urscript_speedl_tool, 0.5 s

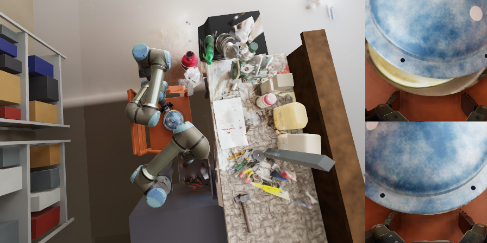R -28 1450 71, -17 95 27, 85 0 53, 88. L -153 1451 269, 16 95 -26, -85 0 -53, 88. Camera 1115, 0 99 11, 100 0 0

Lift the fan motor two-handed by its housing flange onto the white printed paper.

speedl(in_tool([0.007, -0.003, 0.007, 0.00, 0.00, 0.01]), a=5) # right
rq_move(0) # right
speedl(in_tool([0.008, -0.002, 0.006, 0.00, 0.01, 0.01]), a=5) # left
rq_move(0) # left
